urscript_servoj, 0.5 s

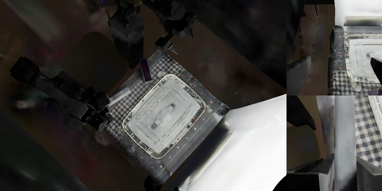R joints 5 80 51 -53 -25 -68, 241 -160 93, 10 42 -90, 96 -26 -2, 16. L joints -1 70 74 -44 1 1, 354 241 294, 77 -3 -64, -4 -100 0, 86. Camera 447 -122 1249, -8 10 -99, 76 66 0
servoj([0.0807, 1.3881, 0.8898, -0.9307, -0.4293, -1.1921]) # right
rq_move(207) # right
servoj([-0.0219, 1.2192, 1.2992, -0.7688, 0.0135, 0.0109]) # left
rq_move(0) # left

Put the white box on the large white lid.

servoj([0.0790, 1.3638, 0.9938, -1.0583, -0.4294, -1.1921]) # right
rq_move(232) # right
